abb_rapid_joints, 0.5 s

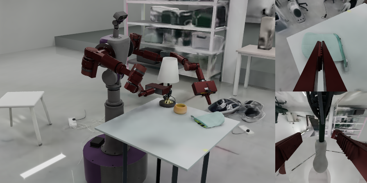R joints -9 72 -26 -111 -56 37 -54, 412 80 173, 34 94 -3, -94 34 -1, 72. L joints 6 89 -7 -55 -75 43 -2, 755 -40 125, 43 -56 -71, -79 -62 0, 0. Base. Camera 910 -1851 848, -33 88 -34, 93 36 0
T_ROB_R: MoveAbsJ [-9.4,72.1,-26.2,-110.6,-55.8,36.8,-54.1], vmax, fine, tool0;
T_ROB_R: g_MoveTo 71.8;
T_ROB_L: MoveAbsJ [6.4,88.7,-6.5,-55.0,-75.3,43.4,-1.9], vmax, fine, tool0;
T_ROB_L: g_MoveTo 0.0;
Set_base [0.0,0.0,0.0];

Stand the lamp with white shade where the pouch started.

T_ROB_R: MoveAbsJ [-9.5,77.0,-24.4,-105.9,-54.1,34.7,-53.3], vmax, fine, tool0;
T_ROB_R: g_MoveTo 50.0;
